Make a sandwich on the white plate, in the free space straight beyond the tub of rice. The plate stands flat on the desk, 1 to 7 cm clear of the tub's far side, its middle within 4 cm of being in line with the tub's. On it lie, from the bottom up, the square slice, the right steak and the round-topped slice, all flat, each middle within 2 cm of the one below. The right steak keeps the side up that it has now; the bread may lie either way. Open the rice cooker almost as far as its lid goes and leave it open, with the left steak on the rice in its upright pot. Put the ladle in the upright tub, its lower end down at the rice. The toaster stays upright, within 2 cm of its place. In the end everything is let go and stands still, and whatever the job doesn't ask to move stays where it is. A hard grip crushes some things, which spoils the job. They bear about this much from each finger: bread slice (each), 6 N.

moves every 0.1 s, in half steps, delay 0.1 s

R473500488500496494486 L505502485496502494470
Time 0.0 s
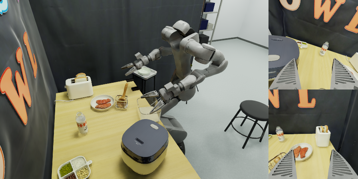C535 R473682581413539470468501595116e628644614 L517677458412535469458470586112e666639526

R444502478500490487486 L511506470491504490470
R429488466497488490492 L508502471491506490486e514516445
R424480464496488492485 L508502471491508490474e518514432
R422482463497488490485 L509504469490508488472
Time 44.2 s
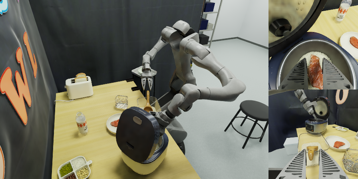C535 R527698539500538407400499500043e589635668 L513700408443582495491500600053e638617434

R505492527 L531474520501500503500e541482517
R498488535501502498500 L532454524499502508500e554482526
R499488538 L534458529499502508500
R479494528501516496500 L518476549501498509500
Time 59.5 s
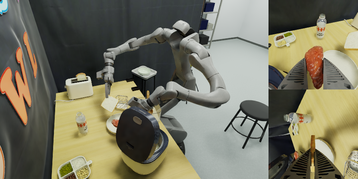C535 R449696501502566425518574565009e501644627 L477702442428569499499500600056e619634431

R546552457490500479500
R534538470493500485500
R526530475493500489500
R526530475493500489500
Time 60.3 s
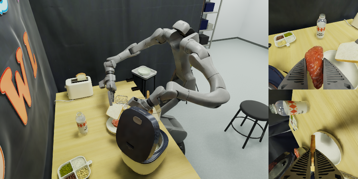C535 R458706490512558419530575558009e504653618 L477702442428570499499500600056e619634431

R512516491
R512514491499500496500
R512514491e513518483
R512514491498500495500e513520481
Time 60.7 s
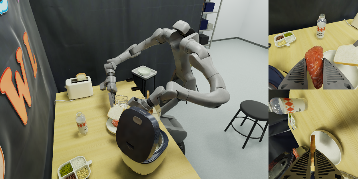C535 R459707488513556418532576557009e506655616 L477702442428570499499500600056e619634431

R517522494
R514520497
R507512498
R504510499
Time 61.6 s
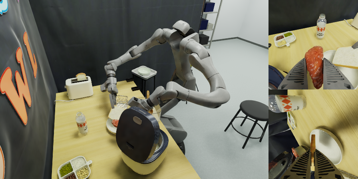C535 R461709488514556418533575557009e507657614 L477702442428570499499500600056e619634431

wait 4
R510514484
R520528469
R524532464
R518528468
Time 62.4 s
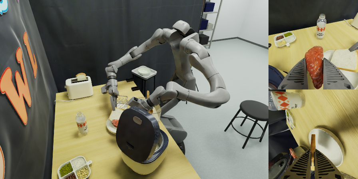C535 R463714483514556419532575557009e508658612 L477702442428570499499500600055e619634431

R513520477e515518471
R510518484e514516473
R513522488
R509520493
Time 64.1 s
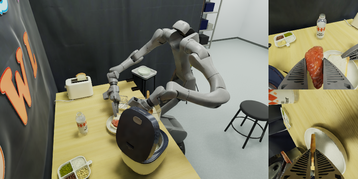C535 R466722479514556418533575557009e512662605 L477702442428570499499500600055e619634431

hold
hold
R500500500498500499540
R500500500498500499540
R498498499498500499531
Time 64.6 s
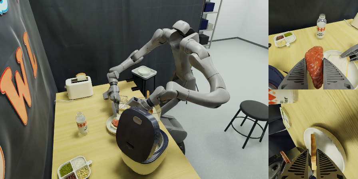C535 R466722479514556418533575557044e512662605 L477702442428570499499500600053e619634431

R499496497500500500511 L500500500500500500460
R499496497500500500505 L500500500500500500460
R498496499 L500500500500500500460
hold
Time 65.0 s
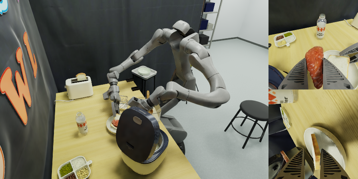C535 R466722479514556418533575557053e511662605 L477702442428570499499500600053e619634431

hold
R496480522
R492462544
R490446550
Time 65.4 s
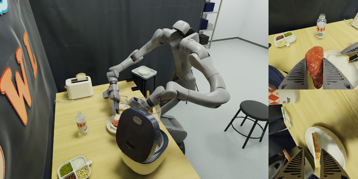C535 R465717482514555418532576557053e511661608 L477702442428570499499500600053e619634431

R495438543
R494428538
R494426538
R489456547508500514500
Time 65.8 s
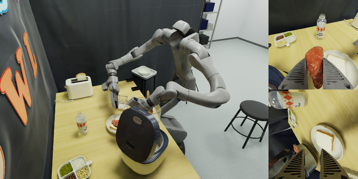C535 R463700490513556418531576557053e510658619 L477702442428570499499500600053e619634431

R484482556516500527500
R480504567521500531500
R476508570520502533500
R471510573522502534500
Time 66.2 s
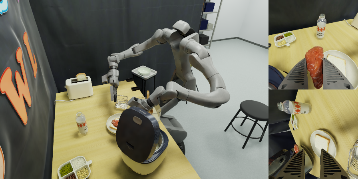C535 R459698500502566425517574565053e510654627 L477702442428570499499500600053e619634431

R471508574522500532500e502460565
R480506548514500520500e495462547
R468496546510502521500
R459492555512500526500
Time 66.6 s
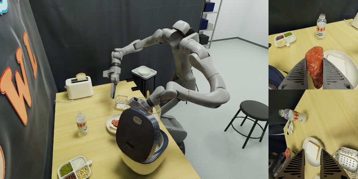C535 R455699511490573432505569573053e510648637 L477702442428570499499500600053e619634431

R464496551511500521500
R467500550512500519500
R460498556512500519500e502464535
R458496557512500519500e502462535
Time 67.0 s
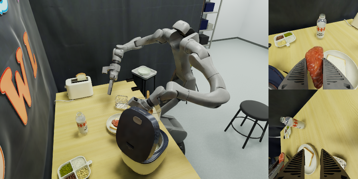C535 R446698523478576439494561579053e511643643 L477702442428570499499500600053e619634431

R448488560513500522495
R449488558511500523495
R449486558511500523500
R471496538508500514500
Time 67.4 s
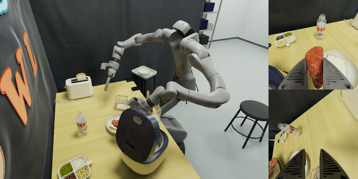C535 R437696533467576444487554583048e512638648 L477702442428570499499500600053e619634431

R471498538509500512500
R461496548511500517500
R453494559511500521500
R473498539508500514500
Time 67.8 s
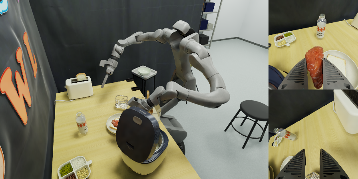C535 R428694542458576450481547586048e514635651 L477702442428570499499500600053e619634431

R472500541509500512495e514502509
R461496549511498517495e516502510
R461510560513500517500
R479510539509500510500
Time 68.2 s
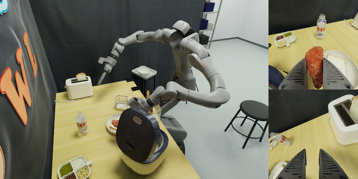C535 R421693551450574455476539589044e516633654 L477702442428570499499500600053e619634431

R473502539509500512500
R461496549510500519500
R452494561511500521500e520502514
R473500539509500512500e516516504
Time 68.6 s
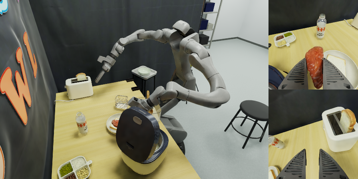C535 R412688559440569458472530591044e518631657 L477702442428570499499500600053e619634431

R486524539508500507495
R469510548512498515495
R454498562512500519500
R472500541509500512500e515518501
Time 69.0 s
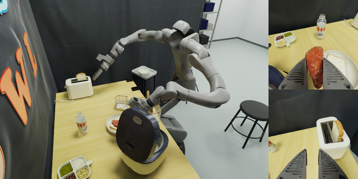C535 R406689568435566463469521592039e521632658 L477702442428570499499500600053e619634431

R472500541509500512500e516528497
R475522551510500512500
R470518553512500515500
R475506540509500512500e515520499
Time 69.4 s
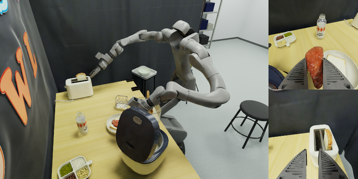C535 R399688577428560467467512594039e524634659 L477702442428570499499500600053e619634431

R478502532507500509495e513530494
R488518527506500507495
R487512525506500507500
R485504522504500506500e512528491
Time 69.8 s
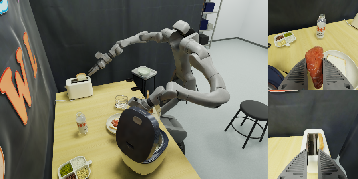C535 R393686583423556470467505594034e526638658 L477702442428570499499500600053e619634431

R487502519504500506500e511534487
R498518512
R498514510502498501500
R494502511503498503500
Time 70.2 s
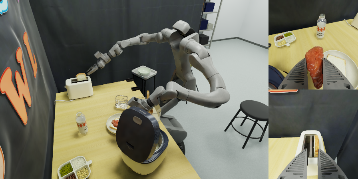C535 R391687586422555470466503594034e527641657 L477702442428570499499500600053e619634431

R494502511e509526488
R494502511503500503500e509532486
R501514504
R501510504501500503500
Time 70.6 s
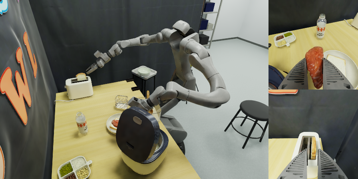C535 R390686587421554471466501594034e528643656 L477702442428570499499500600053e619634431

R499504504
R502506501
R503504497
R503504499
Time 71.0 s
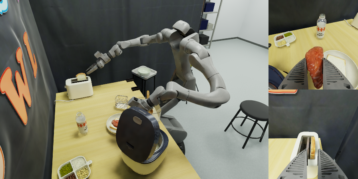C535 R389686588420553472467500594034e528644656 L477702442428570499499500600053e619634431

R503504499
hold
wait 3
L493514525500496500490
L486530550501492498490
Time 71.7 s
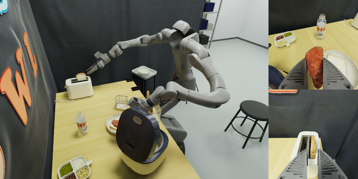C535 R390687588420553472467500594034e528644656 L477704443429570498498501600053e618636431

L478530566501490498490
L481512540500494500490
Re501514492 L480512542502494501490
Re502516490 L481526551501490498490
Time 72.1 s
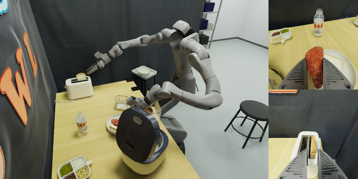C535 R389686588420552472467499594034e529644656 L474710453430571494492501600053e612645435

R503506497 L479530569501490498490
L482512544502494501490
R485508495 L481518540503494499490
R472516490 L482532543499490497490
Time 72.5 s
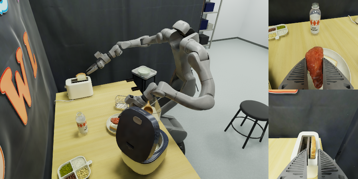C535 R389689587420554472466500594034e528647654 L471717464433573490486501599053e604655441

R464508487 L482534549501490498490
R473494492 L485514529
R477496494 L490516509501498498490
R479504494 L493526502499500496490
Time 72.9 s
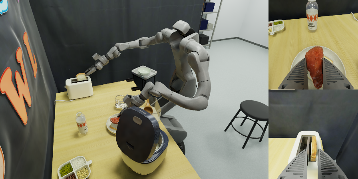C535 R384691586420553472466500594034e525649650 L470722469434574488482501598053e600660445

R479506492 L495530502502500494490
R481502493 L497524503
R483500494 L499518504501500496490e493514514
R485498495 L499514504e495514515
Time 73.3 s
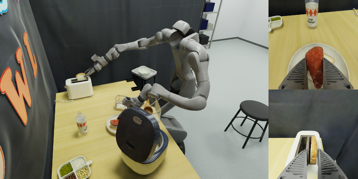C535 R382693585420553472466500594034e523650648 L469727470436576488482500598053e598661446

R485500495 L499512504
R487502495 L499512502
R487500495 L501512504
R487500495 L499510502
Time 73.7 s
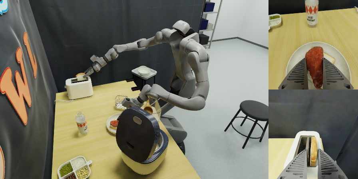C535 R380694584420553472466500594034e522650646 L469729470437577488482500598053e598662448

R487500495 L500510500
R491498497 L500506500
R494496498500502500480 Le503508510
R497496497500502500480 Le503508510
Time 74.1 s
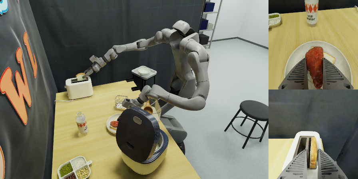C535 R379694584420553472467500594024e521651645 L469730470437576488482500598053e598662448

R497496497500500500491 L501502504
R497496497
R499498497
hold
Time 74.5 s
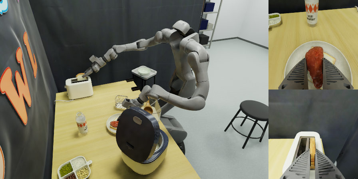C535 R378694583420553472467500594013e521651645 L469730470437577488482500598053e599663449

R497498501500500500496 L500500500500500500523
L500500500500500500523
L500500500500500500521
hold
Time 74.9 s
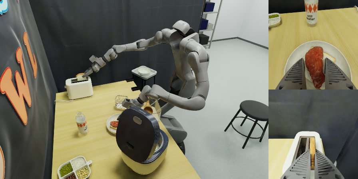C535 R378694583420553472467500594009e521651645 L469730470437577489482500598073e599663449

hold
hold
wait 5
R500480500 L506478500
R500460500 L511456500
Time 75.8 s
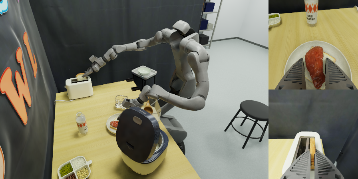C535 R378693583420553472466500594009e520650645 L469729470437577488482500598073e599663448

R500424500 L514444484499504502500
R500404500 L514444467499508504500
R504398495 L519446443498512506500
R508404490500500500500 L520446433497514508500
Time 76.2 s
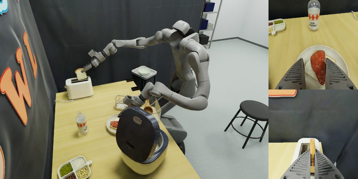C535 R379677583420553472467500594009e516646645 L471717463434574491486499599073e604657443

R526442469493500489500e470494476 L522454434498514506494e553412436
R539476451488500481500e469506463 L518462440498512506494e547412447
R544498439487498478500 L514466445499508504500
R541496445486498480500 L514468450497508503500
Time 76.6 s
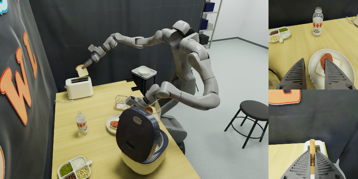C535 R386670574428561467467512594009e511645640 L475707450430571497495500600067e614642434

R544498444486498480500 L514468450499508504500
R547500443486500480500 L514468450499508504500
R545502440487500478500 L510486472
R548506439487498478500 L505500491
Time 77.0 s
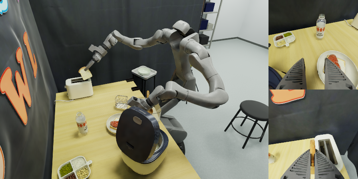C535 R396670563438567460469526592009e507644636 L477702442428570499500500600067e618635431

R545500442487498478500e487478506
R547504443487500478500e490474516
R537494456488502481500
R541496451488500481500 L498498499
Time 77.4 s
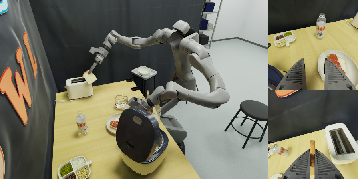C535 R405671552447571454473537589009e505643635 L477702442428570499500500600067e619634431

R545504446487500478500
R547510443485500477500e493484506
R546512444487500478500e495480513
R539504452488502481500
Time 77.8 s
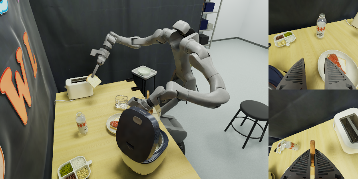C535 R414673540459574446479550584009e503642634 L477702442428570499500500600067e619634431

R542508449486500480500
R548520445487498478500
R547530447489500479500e499494504
R550534446489500479500e501492509
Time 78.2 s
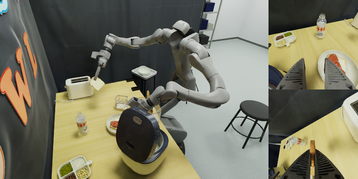C535 R424677529471574439486559579009e503642633 L477702442428570499500500600067e619634431

R539518451488500481500
R542526449486500480500
R545534446487500478500e501506496
R552544446487498476500e503504499
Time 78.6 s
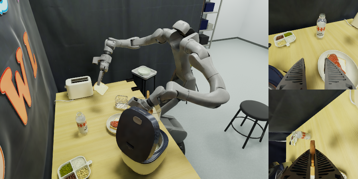C535 R433682519481571433495568573009e503643632 L477702442428570499500500600067e619634431

R523518472493500489500
R522518470491500488500
R537530456489500483500
R551546448489500477500e505518487
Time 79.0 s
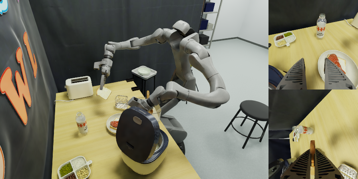C535 R439688510489568427502573568009e503644631 L477702442428570499500500600067e619634431

R538534467493500485500e501506496
R526522469492500486500
R535526457489500483500
R549538448487498478500
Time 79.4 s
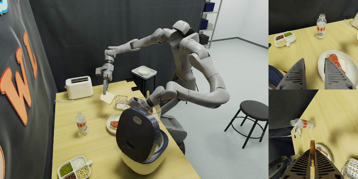C535 R445692502496564423510577563009e504648628 L477702442428570499500500600067e619634431

R538532467493498485500
R538532467493498485500
R544536456490498481500
R552542451489498479500
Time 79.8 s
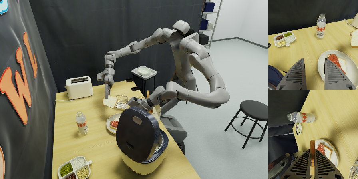C535 R451698495503559419517580558009e505652624 L477702442428570499500500600067e619634431

R540530466493500485500
R533526474494500487500
R530526475494500487500
R532526476494498487500
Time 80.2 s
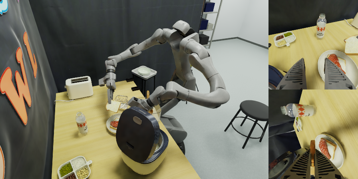C535 R456702489507555416523581554009e507655619 L477702442428570499500500600067e619634431

R527520478495498490500e516524474
R523518483497500490500e515522476
R524522487499500491500
R519520494498498493500
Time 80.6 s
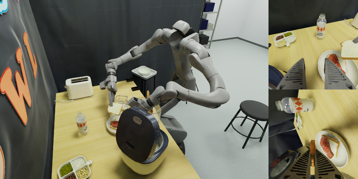C535 R459704486509552415527581552009e508658616 L477702442428570499500500600067e619634431

R515514495
R515512493
R514512492499500496500
R513514494e514514486
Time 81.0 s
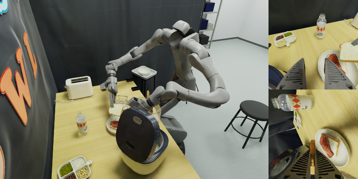C535 R460705484511551414528581551009e509659614 L477702442428570499500500600067e619634431

R513514494498500495500e514516486
R516514497
R511512500
R508508501
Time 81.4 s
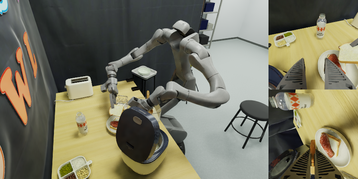C535 R461705484511550414529581551009e510660612 L477702442428570499500500600067e619634431

R508508501
R508508503
R508508503
R506506502
R504504501
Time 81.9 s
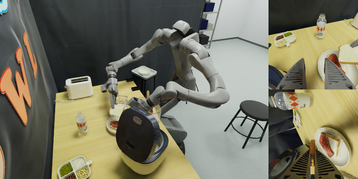C535 R461706484512550414529581551009e511661612 L477702442428570499500500600067e619634431

hold
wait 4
R507514481
R512526462
R515530454
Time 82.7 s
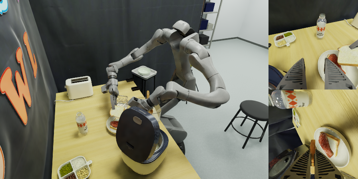C535 R463710481512550414529581551009e511661610 L477702442428570499500500600067e619634431

R509522458
R503514467
R498512476
R495512483
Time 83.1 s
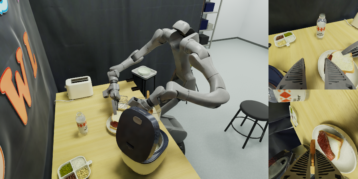C535 R466715475512550414530581551009e512663605 L477702442428570499500500600067e619634431

R497512486
R498508489
R497504490
R496502494
